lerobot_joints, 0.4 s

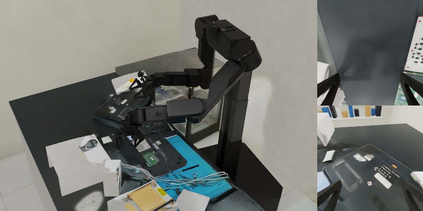R joints 3 5 -2 -104 -4 1 32, 449 -235 140, 93 -1 -36, 0 -100 2, 99. L joints 59 -16 -60 44 16 -49 -53, 603 161 89, 29 4 -96, -94 -16 -30, 97. Camera 915 1483 1259, -28 -78 -56, -94 34 0
{"right_j1.pos": 3.2, "right_j2.pos": 4.7, "right_j3.pos": -2.1, "right_j4.pos": -104.0, "right_j5.pos": -4.0, "right_j6.pos": 0.9, "right_j7.pos": 32.0, "right_grip.pos": 99, "left_j1.pos": 58.8, "left_j2.pos": -15.5, "left_j3.pos": -59.9, "left_j4.pos": 43.7, "left_j5.pos": 16.0, "left_j6.pos": -48.8, "left_j7.pos": -53.3, "left_grip.pos": 97}

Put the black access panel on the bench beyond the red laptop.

{"right_j1.pos": 3.2, "right_j2.pos": 4.7, "right_j3.pos": -2.1, "right_j4.pos": -104.0, "right_j5.pos": -4.0, "right_j6.pos": 0.9, "right_j7.pos": 32.0, "right_grip.pos": 99, "left_j1.pos": 61.6, "left_j2.pos": -9.5, "left_j3.pos": -65.7, "left_j4.pos": 33.0, "left_j5.pos": 4.1, "left_j6.pos": -38.8, "left_j7.pos": -39.3, "left_grip.pos": 87}
